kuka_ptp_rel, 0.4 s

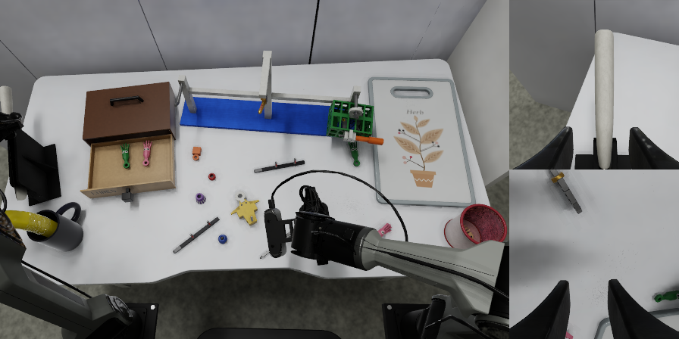R joints 61 92 -52 -28 56 -20, 198 -98 104, 30 -11 -95, 95 14 28, 26. L joints 44 111 -79 -41 23 58, 422 607 156, 69 24 -68, 32 -95 -1, 40. Camera 3 -5 844, 40 4 -92, 0 -100 -4

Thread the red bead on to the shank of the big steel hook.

R: PTP_REL {A1 4.84, A2 14.68, A3 -13.18, A4 0.66, A5 7.53, A6 -16.84}
R: GRIP(25.8)
L: PTP_REL {A1 -0.01, A2 -0.05, A3 0.07, A4 0.05, A5 -0.01, A6 -0.08}
L: GRIP(40.4)
